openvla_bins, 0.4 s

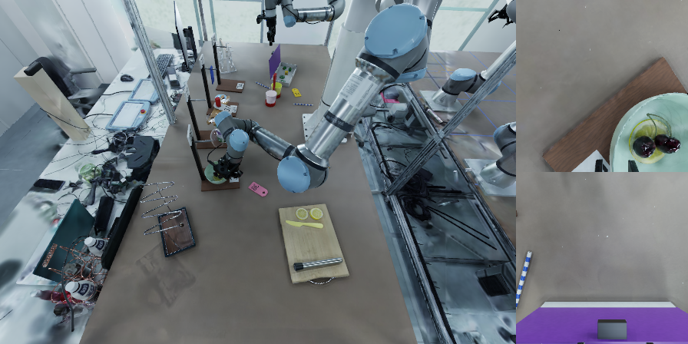R 105 -964 1651, 9 62 78, 32 -76 57, 55. L -152 15 1126, -26 47 84, -82 -57 7, 25. Camera 996, 2 -59 -80

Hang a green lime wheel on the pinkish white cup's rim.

128 128 128 128 128 128 158 131 123 119 128 128 128 76
